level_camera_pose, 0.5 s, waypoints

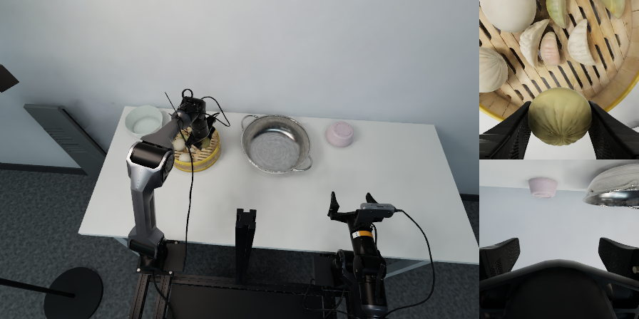R 352 794 346, 6 25 97, -100 5 5, 99. L -127 880 607, 3 100 9, 62 -9 78, 49. Camera 981, 1 86 52, 100 -1 0
R588699337506525597400505505099 L468720402503600509562491578049

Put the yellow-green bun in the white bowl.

L468718402504599510561490579038
